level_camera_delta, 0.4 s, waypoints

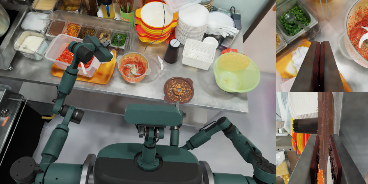R 250 1086 424, 16 1 99, 0 100 -1, 8. L -139 920 675, 44 74 51, 66 12 -75, 0. Camera 1100, 2 91 41, 100 -2 0

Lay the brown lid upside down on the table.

R500505500500499500492 L500500500
